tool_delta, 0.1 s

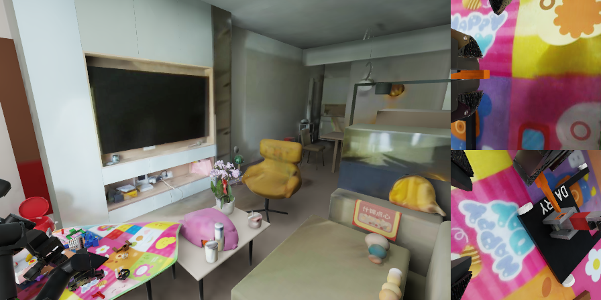R -755 995 932, -34 82 46, 81 1 58, 82. L -865 959 951, 8 96 25, -95 0 32, 12. Camera 1021, 0 24 97, 100 0 0

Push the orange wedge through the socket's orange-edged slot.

L494501502500500500488
